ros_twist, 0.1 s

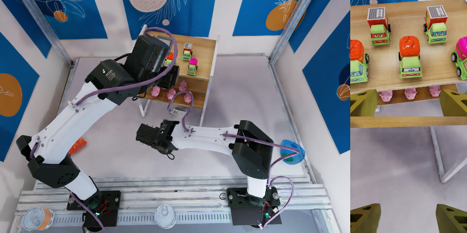R 264 -23 131, 74 -25 -62, -31 -95 1, 52. L 332 22 389, 77 -28 -57, -34 -94 -1, 57. Camera -110 -11 850, 50 0 -87, -2 -100 -1

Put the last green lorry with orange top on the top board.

finished: true
